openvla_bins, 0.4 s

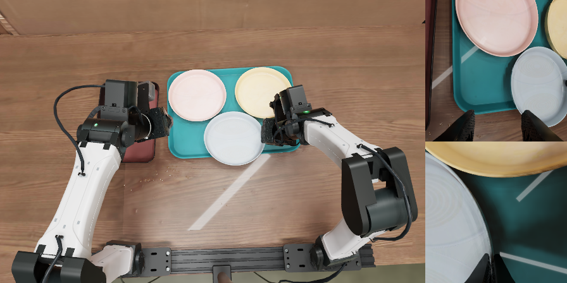R 156 -15 928, -36 12 92, 93 14 35, 3. L -124 -48 776, 36 -15 92, 91 -16 -39, 36. Camera 907, 0 -33 -94

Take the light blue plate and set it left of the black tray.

104 117 83 143 129 128 0 128 128 128 128 128 128 96
